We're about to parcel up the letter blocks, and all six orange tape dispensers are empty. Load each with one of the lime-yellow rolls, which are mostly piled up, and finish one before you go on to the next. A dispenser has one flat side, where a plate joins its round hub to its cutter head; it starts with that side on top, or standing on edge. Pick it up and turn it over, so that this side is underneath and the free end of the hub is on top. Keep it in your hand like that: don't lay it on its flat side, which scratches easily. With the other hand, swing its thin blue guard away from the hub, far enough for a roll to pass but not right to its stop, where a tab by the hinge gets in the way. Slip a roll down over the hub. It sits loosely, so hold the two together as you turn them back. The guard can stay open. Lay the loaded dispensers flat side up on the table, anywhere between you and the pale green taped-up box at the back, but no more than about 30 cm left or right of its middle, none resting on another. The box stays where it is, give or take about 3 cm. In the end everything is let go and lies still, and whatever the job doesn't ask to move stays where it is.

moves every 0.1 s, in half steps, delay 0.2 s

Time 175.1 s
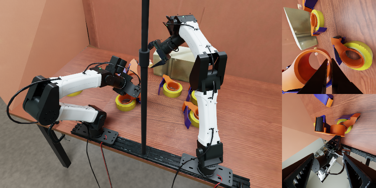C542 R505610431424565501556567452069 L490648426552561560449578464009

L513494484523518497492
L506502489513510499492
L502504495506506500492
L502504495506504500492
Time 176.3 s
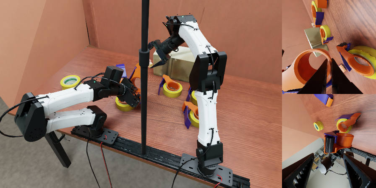C542 R505610431424565501556567452069 L493647422560552560447583481009

hold
R498502496497506497500
R497506493494510496500
R486522493491512495500
R477528492491514495500
R470514491497510499500
R469498489503506501500
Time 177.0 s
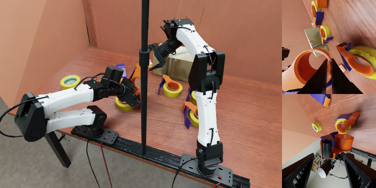C542 R502618432425566500556564447069 L493647422560552561447583481009

R480484489507504501500
R491476489509504501500
R499478492505504502460
R502484495503502503460
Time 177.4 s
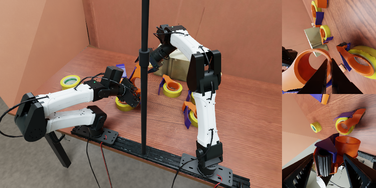C542 R496621432425566500556564447059 L493647422560552561448583481009

R505484496503502503460
R507484495501502502461
R506484493501502502461
R507484495501502502461
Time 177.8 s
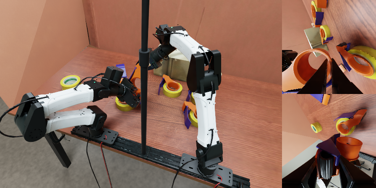C542 R496621432425566500556564447040 L493647422560552561447583481009

R506484493
R506484493
R506484493 L500498500500500500522
R507484495 L500498500500500500522
R505484496 L494482500502498499515
R505484496 L487466499503494497500
